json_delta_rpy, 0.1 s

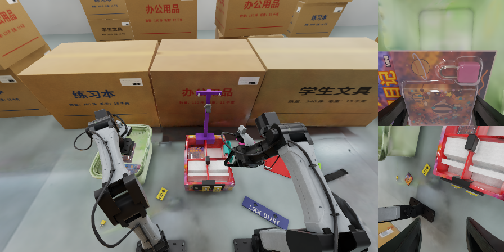R 229 -84 292, 12 60 -79, 25 -79 -56, 51. L 341 378 219, 26 11 -96, -6 -99 -13, 68. Camera -71 69 822, 68 1 -73, -1 -100 -2

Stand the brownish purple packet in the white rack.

{"right": {"position": {"x": -1.5, "y": 8.8, "z": -0.2}, "rotation": {"roll": 1.7, "pitch": 0.4, "yaw": 2.3}, "grip": 0.51}, "left": {"position": {"x": -9.3, "y": -12.0, "z": 3.6}, "rotation": {"roll": 0.2, "pitch": -1.1, "yaw": -3.2}, "grip": 0.57}}
